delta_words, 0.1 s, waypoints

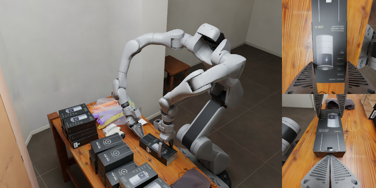R 10 1317 1399, 46 76 -46, -71 0 -71, 0. L 156 1294 1254, 0 100 0, 71 0 71, 102. Base. Head 0 49. Camera 1353, 0 56 83, 100 0 0

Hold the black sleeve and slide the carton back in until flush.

R right 12 down 2 near 10 tipaway 0 L near 1 tipright 1 close 2 B500500500 E500496
